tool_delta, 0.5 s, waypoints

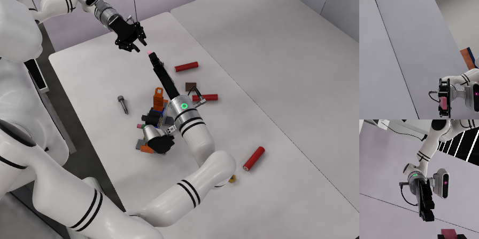R -64 556 574, -42 -10 90, -28 -93 -24, 20. L -110 575 650, 58 -10 -81, -73 37 -57, 19. Camera 935, 0 82 57, 100 0 0

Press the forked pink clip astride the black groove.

R499502500500500499487 L509503527500500500499
